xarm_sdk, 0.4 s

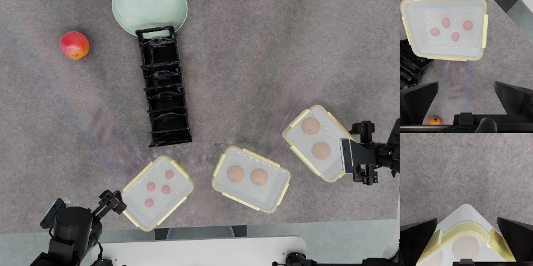R 347 -448 42, -2 13 -99, -100 0 2, 92. L 248 223 176, 23 -7 -97, -65 73 -21, 92. Camera 447 -16 856, -4 0 -100, -3 -100 0
right.set_servo_cartesian([346.7, -447.7, 42.1, 178.9, 7.3, -90.0])
right.set_gripper_position(847)
left.set_servo_cartesian([248.2, 222.6, 175.8, -168.0, 7.2, -136.9])
left.set_gripper_position(847)

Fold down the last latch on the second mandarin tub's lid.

right.set_servo_cartesian([355.4, -436.3, 41.0, 180.6, 9.9, -90.1])
left.set_servo_cartesian([248.2, 222.7, 175.9, -168.1, 7.2, -137.0])
